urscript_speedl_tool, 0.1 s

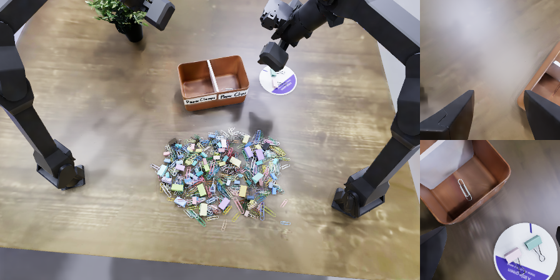R 158 485 460, -37 89 26, 47 -7 88, 86. L -142 430 527, 35 85 40, 75 0 -66, 38. Camera 678, 0 93 37, 100 0 0

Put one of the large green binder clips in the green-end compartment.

speedl(in_tool([-0.031, 0.048, -0.084, -0.01, 0.21, 0.40]), a=5) # right
rq_move(1) # right
speedl(in_tool([0.000, 0.000, 0.000, 0.00, 0.00, 0.00]), a=5) # left
rq_move(140) # left
